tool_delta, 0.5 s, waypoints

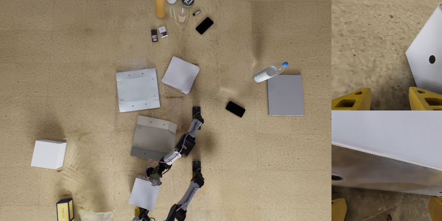R -121 1200 -447, -50 58 -65, -85 -48 22, 75. L -233 1206 -700, -73 43 53, 43 -31 85, 36. Camera 1237, 0 100 8, 100 0 0

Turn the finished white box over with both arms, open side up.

R521505506498506501499 L494516504498501498499
